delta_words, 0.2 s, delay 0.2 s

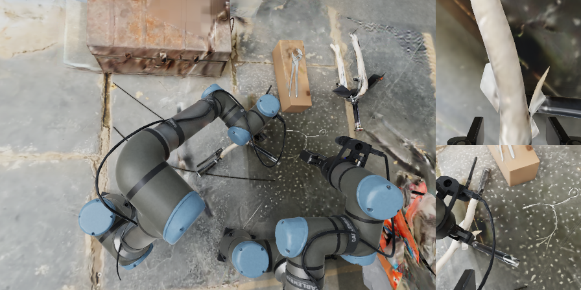R 432 713 125, 15 89 43, 95 -2 -30, 88. L 309 1055 275, 8 99 -7, 72 -10 -69, 56. Camera 1131, 16 97 20, 99 -16 0

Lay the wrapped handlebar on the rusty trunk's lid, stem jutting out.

L left 1 down 10 near 1 tipaway 0 close 46
